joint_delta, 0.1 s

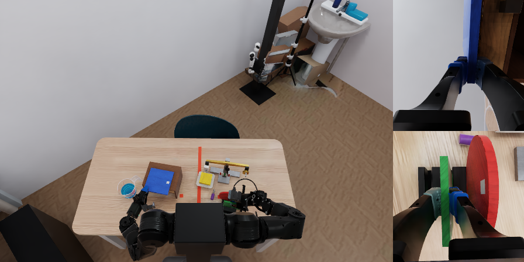R joints 30 69 -72 88 21 30 9, 204 -164 92, 17 54 -82, 97 -22 6, 8. L joints 3 -19 -25 48 62 38 -63, 264 267 123, 94 -34 -1, -1 0 -100, 8. Camera -180 -2 1279, 57 1 -82, 1 -100 -1

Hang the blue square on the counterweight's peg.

R495488497485492492508492 L499502495500504498497492
